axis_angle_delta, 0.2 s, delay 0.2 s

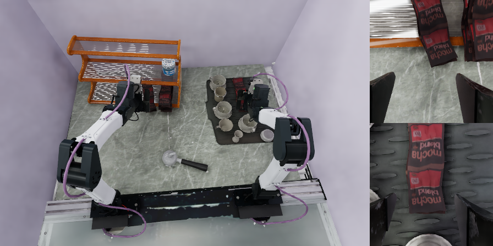R 457 -336 59, 79 -5 -61, -7 -100 0, 79. L 440 196 127, 75 -14 -65, -16 -99 2, 81. Camera -100 17 957, 45 -3 -89, -7 -100 0

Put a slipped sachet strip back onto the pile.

right position: 1.7 -0.1 1.3; rotation: 0.01 -0.86 0.51 5.3; gripper: 7.8
left position: 5.6 -1.4 -1.2; rotation: 0.12 -0.97 -0.21 3.8; gripper: 8.0
